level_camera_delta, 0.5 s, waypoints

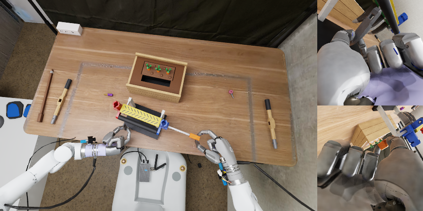R 168 719 50, -77 53 35, -44 -4 -90, 17, tips -60 -147 228, -57 -174 229, -30 -142 132, -10 -145 128, 10 -152 121. L -161 803 109, 47 -8 88, 88 -5 -47, 5, tips -50 165 210, -50 180 213, -24 158 120, -4 160 116, 15 166 107. Camera 882, 0 96 27, 100 0 0

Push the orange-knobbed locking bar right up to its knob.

R499500500501500501483t500500500i500500500r500500500l500500500 L519497557501497500495t500500500r500500500
